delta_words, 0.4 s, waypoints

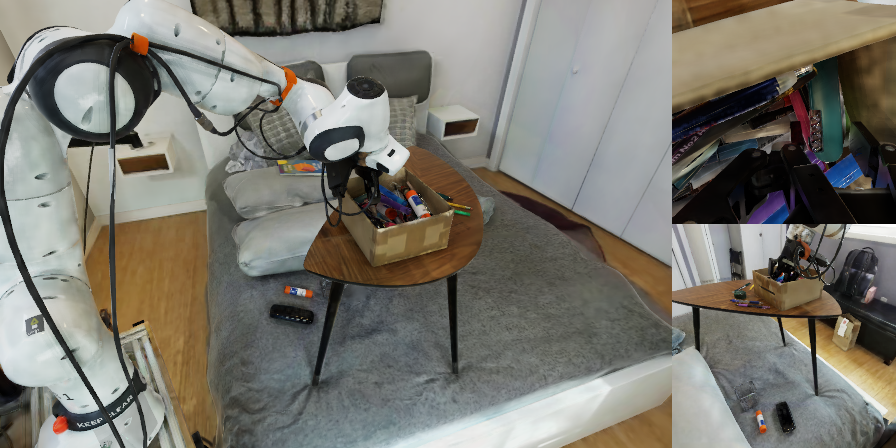R 88 487 803, 10 91 40, -13 -39 91, 34. Camera 552, -1 58 81, 100 1 0

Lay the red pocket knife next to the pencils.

R left 1 near 1 tipleft 1 close 34
